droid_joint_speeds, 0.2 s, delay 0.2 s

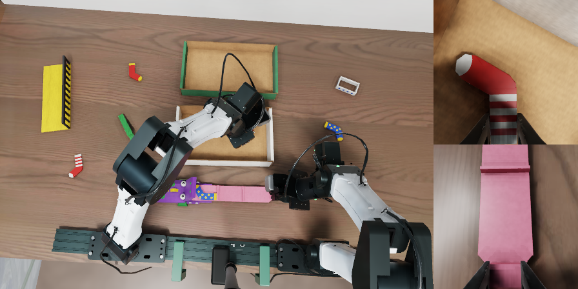R joints 3 81 28 -39 -38 -91, 168 -140 34, -3 62 -79, 100 4 -1, 22. L joints -38 122 79 -29 8 21, 347 -42 18, 16 -29 -94, -86 -51 1, 20. Camera 10 23 925, 31 1 -95, 6 -100 1

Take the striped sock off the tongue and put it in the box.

[0.00, 0.00, 0.00, 0.00, 0.00, 0.00, 1.00, -0.01, -0.08, 0.06, -0.13, 0.00, -0.01, 0.60]
